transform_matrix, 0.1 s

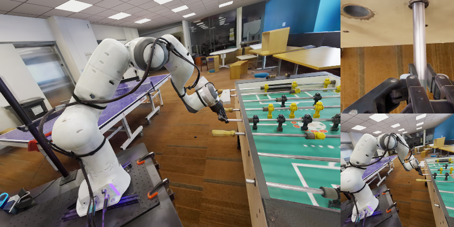R 736 65 72, 43 -19 -88, -70 -69 -20, 17. Camera 139 -528 562, 32 85 -42, 88 -42 -19
matrix: 0.568 -0.700 0.433 0.736 -0.702 -0.686 -0.190 0.065 0.430 -0.196 -0.881 0.072; gripper: 0.017

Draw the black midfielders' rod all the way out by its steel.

matrix: 0.581 -0.698 0.418 0.714 -0.709 -0.686 -0.160 0.085 0.399 -0.204 -0.894 0.075; gripper: 0.005
